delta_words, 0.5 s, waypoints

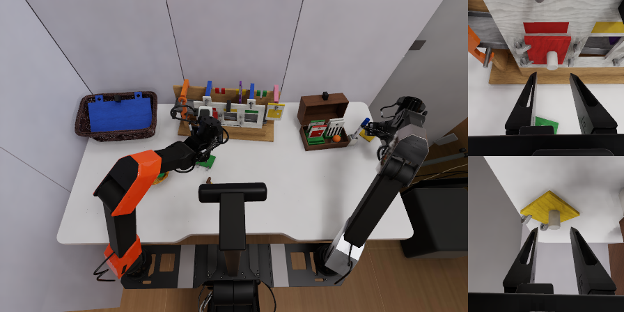R 552 812 580, 3 86 50, -100 0 5, 37. L -83 713 536, 6 49 87, 100 0 -7, 38. Camera 855, 0 87 50, 100 0 0

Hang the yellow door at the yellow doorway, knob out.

R right 1 down 23 away 13 tipaway 0 close 5 L right 0 open 1
